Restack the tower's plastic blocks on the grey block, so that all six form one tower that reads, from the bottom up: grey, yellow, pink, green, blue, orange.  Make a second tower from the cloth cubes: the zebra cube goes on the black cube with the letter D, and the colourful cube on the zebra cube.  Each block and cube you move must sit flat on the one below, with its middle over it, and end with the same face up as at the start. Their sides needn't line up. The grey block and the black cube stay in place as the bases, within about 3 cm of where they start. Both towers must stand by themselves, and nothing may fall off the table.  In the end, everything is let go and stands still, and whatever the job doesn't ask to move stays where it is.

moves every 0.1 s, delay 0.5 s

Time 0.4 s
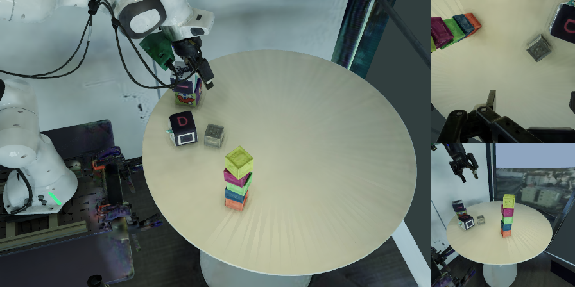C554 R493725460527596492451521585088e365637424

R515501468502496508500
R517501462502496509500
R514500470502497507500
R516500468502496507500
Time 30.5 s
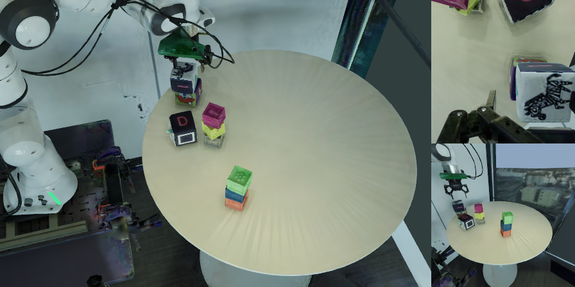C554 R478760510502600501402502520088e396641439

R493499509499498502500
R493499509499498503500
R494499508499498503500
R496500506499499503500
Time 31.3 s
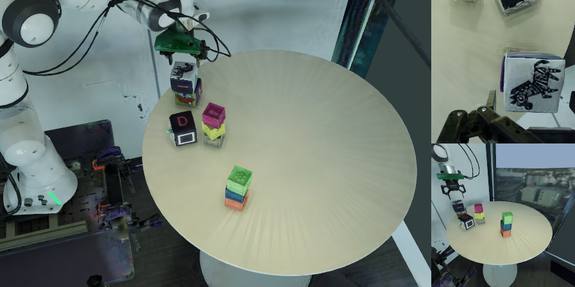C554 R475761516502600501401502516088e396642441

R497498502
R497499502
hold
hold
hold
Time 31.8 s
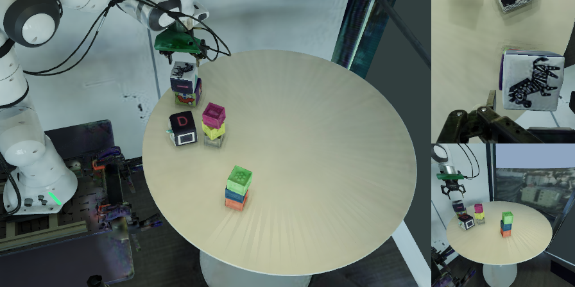C554 R475761517502600501401501516088e396642441

hold
hold
hold
hold
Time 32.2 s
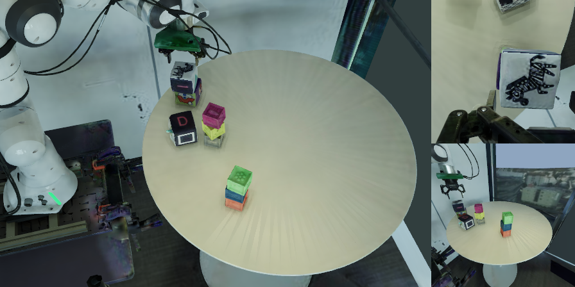C554 R474761517500600500401500515088e397642441

hold
hold
hold
hold
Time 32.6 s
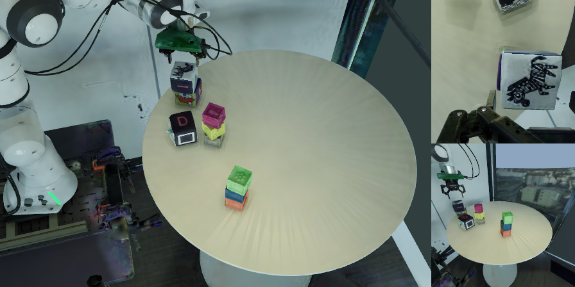C554 R474761517500600500401500516088e397642441

R501506499500500499500
R501513498500501499500
R501520498
R501525499
R503526499
R504525500
R505522499500501497500
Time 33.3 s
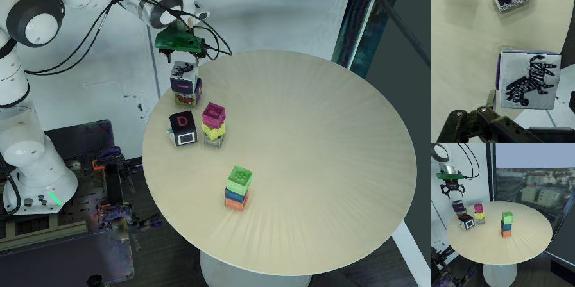C554 R474761517499600500401499516088e398643442

R505520499500501497500
R506517499500501496500
R506514499500501496500
R506510498500501496460
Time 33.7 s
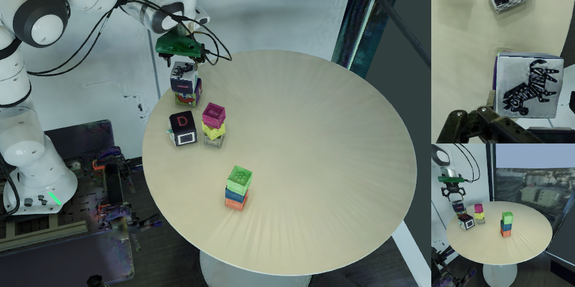C554 R473767517497600500401497516088e400644443

R505507498500502496460
R505505498500502495460
R505504498500502495460
R505505498500502496460
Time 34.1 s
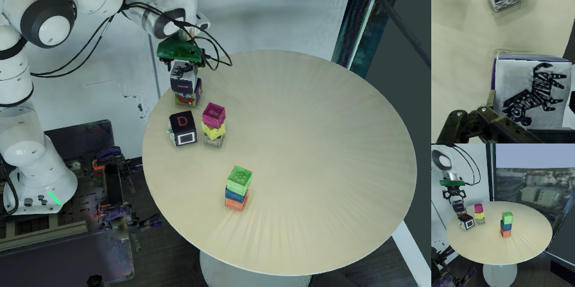C554 R473772517496600500401496516086e403645444

R504505498500501496460
R503504498500501497460
R502503498
R501502498
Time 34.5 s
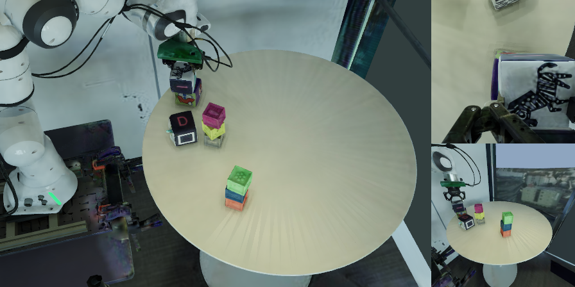C554 R473772517496600500401496516068e403645444

R501501498
hold
R499492497500501499490
R498484496500503500490
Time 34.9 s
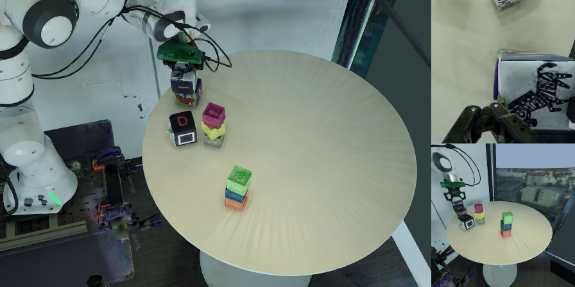C554 R474773517499600500401499517068e403645444

R498477486500509500490
R497471478500515500490
R494473466500520501490
R491475457500523502490
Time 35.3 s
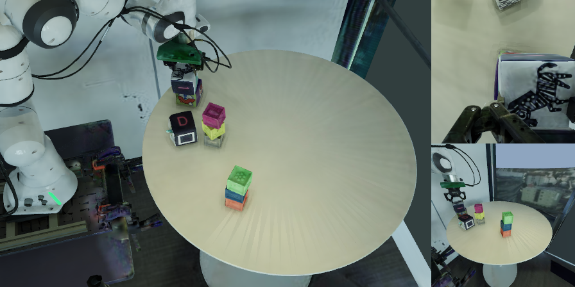C554 R474773517499600500402499517068e403645444

R489481451500525503490
R488486449500526503490
R487490449500526503490
R488493451500526503490
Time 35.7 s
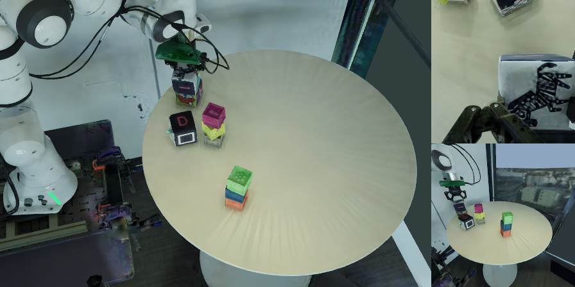C554 R476769513502600500404502529068e400643442

R489493466501518502490
R490493471501517502490
R492493476502516501490
R493493477502515501490
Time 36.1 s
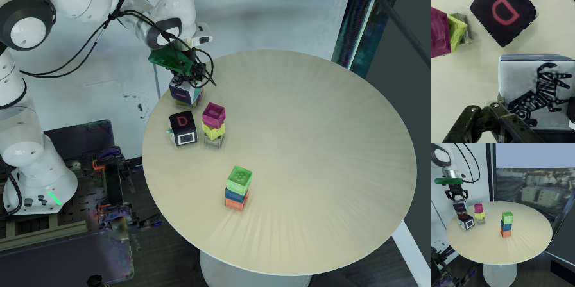C554 R476767498502600499414502552068e393640437

R494493483502512500490
R495493485502510500490
R496494489502509500490
R496494490502508501490
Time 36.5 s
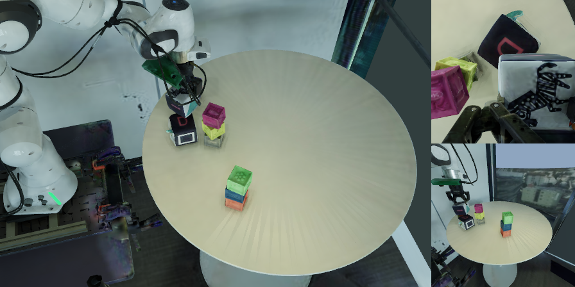C554 R474767487500600498426501567068e389639433

R497494491502508501490
R497494492502507501490
R498494493502507500490
R497494493502506500490
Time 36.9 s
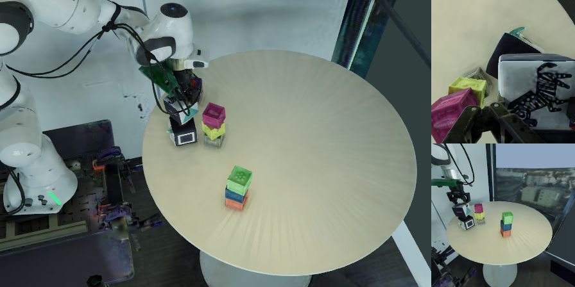C554 R474768481500600498434502575068e386638431

R497494495503506500490
R497493497502504500490
R498492500502503500490
R498492502
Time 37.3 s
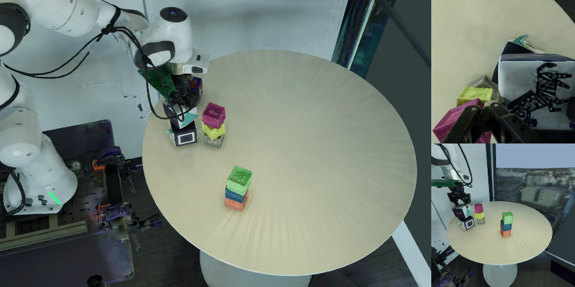C554 R474768478500600498438502579068e385638431

R499492503
R499493503
R498494502
R498495502
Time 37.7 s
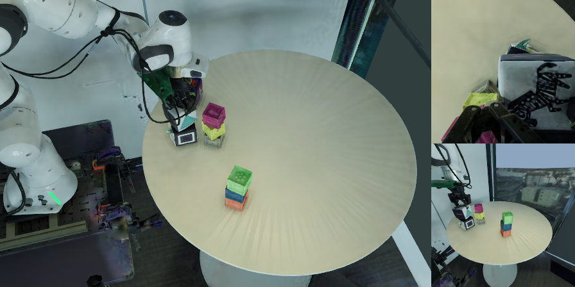C554 R473769476500600498442502581068e384638430

R497497501
R497499501
R498500500
R498501499
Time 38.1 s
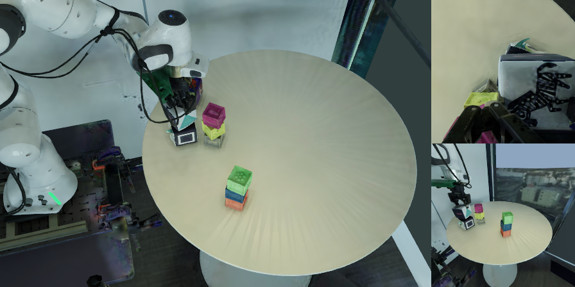C554 R474767476501600499443501582068e384638430

hold
hold
hold
hold
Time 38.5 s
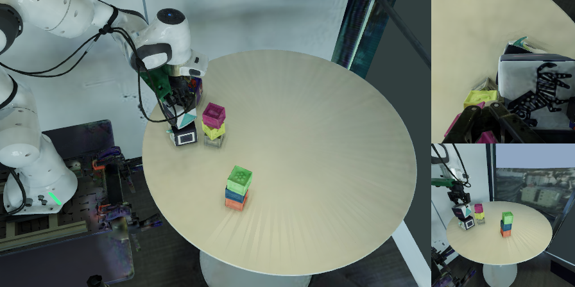C554 R473767477501600500444501583068e383637430

hold
hold
hold
R504504502
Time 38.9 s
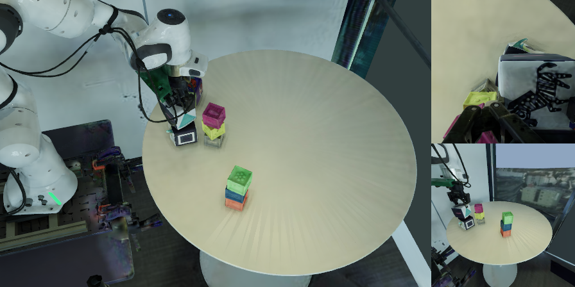C554 R473767476500600500443500582068e383638430

R507510504
R507514504
R508517504
R509517504
R510515504
R510512504
R510509504
R510507504501499498520
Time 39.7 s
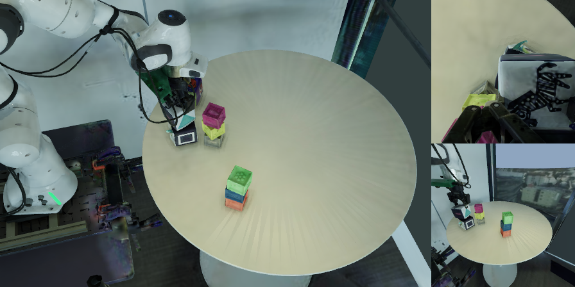C554 R472768476499600499443500582068e384638430

R510506504501499498520
R510505504501500498520
R509505503501500498514
R506504502500500499505
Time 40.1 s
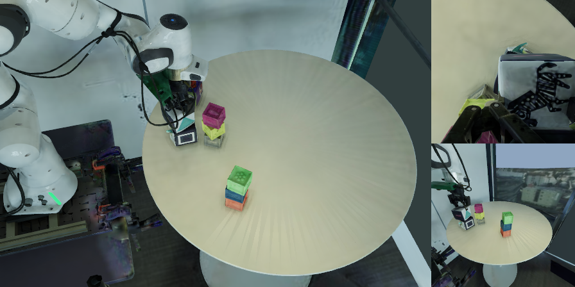C554 R472771476498600499443499582068e386638431

R504503501
R502501500
hold
hold
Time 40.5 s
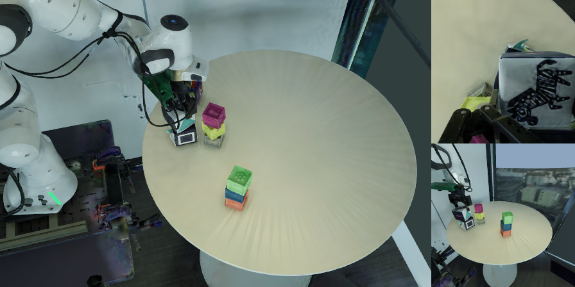C554 R474772477499600500443499582088e387638431

hold
R499499499
R499499499
R496489498
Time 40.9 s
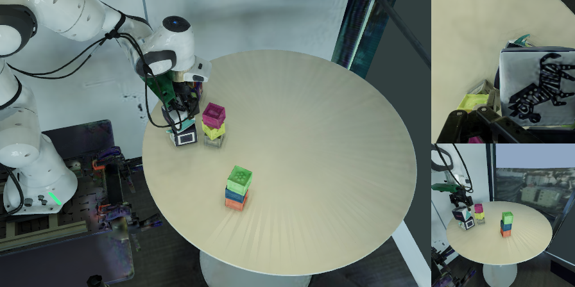C554 R475773477499600500442499582088e389639432

R494479497
R494467499500499500500
R493458501
R493461514500493501500
R492468527500488502500
R492482540500483502500
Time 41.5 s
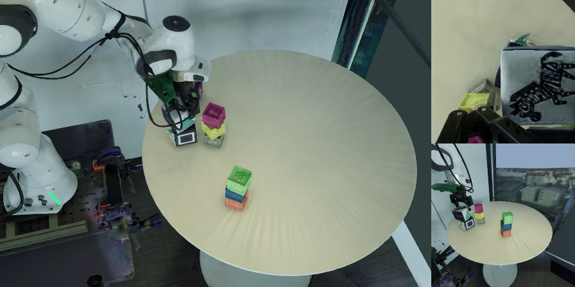C554 R475772477500600500442500581088e388638431

R492493548500481503500
R493501547499482504500
R496508548499482504500
R499512548499481504500
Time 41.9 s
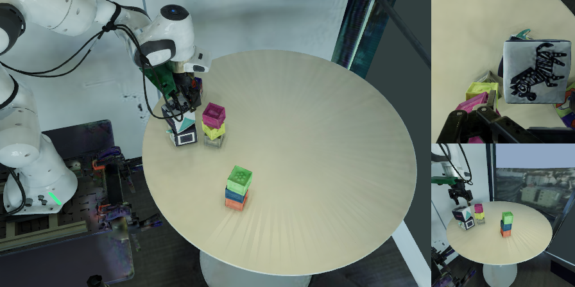C554 R476762479502600500439501579088e384638430

R500513545499481504500
R501516546499481503500
R502519546499480503500
R502520543499482503500
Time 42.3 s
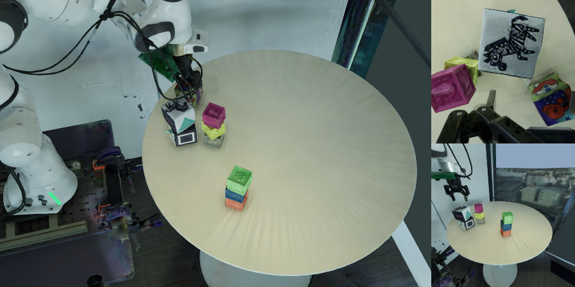C554 R475760493503600501427502568088e386638433

R502525539499482502500
R502528533499484502500
R502528528500485502500
R501523521500489502500
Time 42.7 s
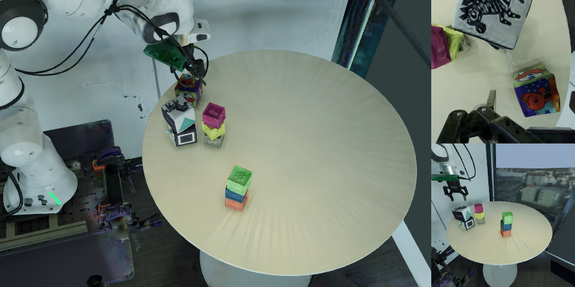C554 R475763505502600501416501554088e393641438

R501520516501490501500
R501518512501491501500
R500516509501492500500
R499514508500493500500
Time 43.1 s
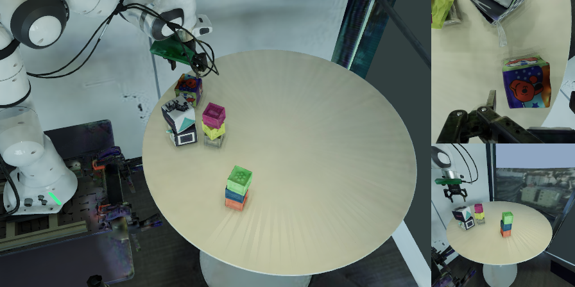C554 R476770515501600499409501540088e401644442

R499513507500493500500
R498512508500494501500
R498512508501494501500
R498512507501494501500
